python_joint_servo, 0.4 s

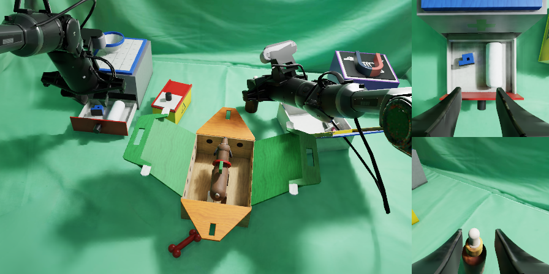R joints 16 134 -92 -48 -20 39, 587 -57 85, 77 49 -40, 54 -84 0, 35. L joints -1 108 -82 3 43 -2, 459 295 95, 39 0 -92, 0 -100 0, 39. Camera -130 16 575, 72 5 -69, 10 -99 4
right.servo_j([0.284, 2.347, -1.614, -0.837, -0.357, 0.678])
right.gripper.move(0.035)
left.servo_j([-0.009, 1.887, -1.430, 0.045, 0.758, -0.033])
left.gripper.move(0.039)

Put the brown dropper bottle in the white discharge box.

right.servo_j([0.294, 2.366, -1.636, -0.853, -0.336, 0.702])
left.servo_j([-0.014, 1.904, -1.448, 0.045, 0.775, -0.031])
left.gripper.move(0.040)
